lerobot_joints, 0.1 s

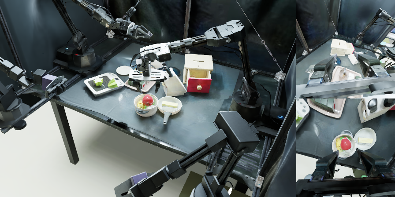R joints 29 21 -7 -15 79 101, -173 -59 121, 25 6 -97, 37 -93 4, 59. L joints 18 -23 58 3 -25 -18, 117 89 241, 27 -95 -17, -91 -31 28, 59. Camera -948 -481 799, 68 37 -63, 48 -88 0
{"right_j1.pos": 28.9, "right_j2.pos": 21.5, "right_j3.pos": -6.5, "right_j4.pos": -14.5, "right_j5.pos": 79.0, "right_j6.pos": 100.9, "right_grip.pos": 100, "left_j1.pos": 18.3, "left_j2.pos": -23.2, "left_j3.pos": 57.9, "left_j4.pos": 3.4, "left_j5.pos": -25.3, "left_j6.pos": -18.3, "left_grip.pos": 100}

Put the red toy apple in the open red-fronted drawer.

{"right_j1.pos": 28.8, "right_j2.pos": 21.2, "right_j3.pos": -6.5, "right_j4.pos": -14.7, "right_j5.pos": 77.8, "right_j6.pos": 101.2, "right_grip.pos": 100, "left_j1.pos": 18.3, "left_j2.pos": -23.2, "left_j3.pos": 57.9, "left_j4.pos": 3.4, "left_j5.pos": -25.3, "left_j6.pos": -18.3, "left_grip.pos": 100}
